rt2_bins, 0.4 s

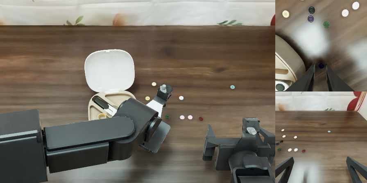R 436 -224 65, 92 1 -39, 1 -100 0, 99. L 441 -36 19, 22 -13 -97, -55 -84 -1, 21. Camera 103 -14 770, 52 0 -85, 0 -100 0

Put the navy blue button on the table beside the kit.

0 128 128 128 128 128 128 3 128 128 128 128 128 128 200
